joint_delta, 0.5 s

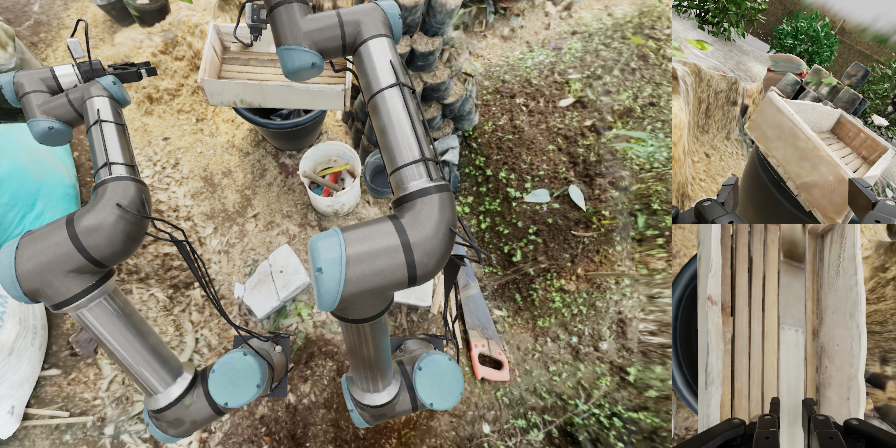R joints 105 -54 48 -107 -95 107, 775 110 425, 39 2 -92, 92 -5 39, 21. L joints 119 -39 52 -106 -163 234, 775 506 358, 47 -83 -29, -65 -55 52, 88. Camera 117 2 1096, 29 1 -96, 1 -100 0

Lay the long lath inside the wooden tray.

R521674324558507526479
